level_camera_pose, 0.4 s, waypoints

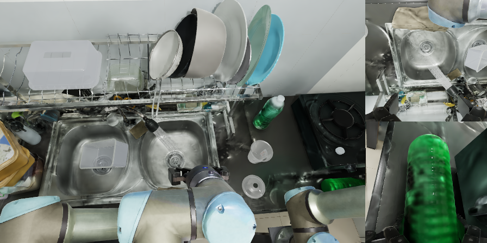R 840 994 180, -53 78 34, -7 -43 90, 75. L 58 601 155, -7 87 48, -100 -5 -6, 87. Camera 1030, 4 89 45, 100 -4 0
R710749295447578534493457590075 L515650289493587548400495494087

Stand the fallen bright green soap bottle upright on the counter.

R708722290459589521474467591055
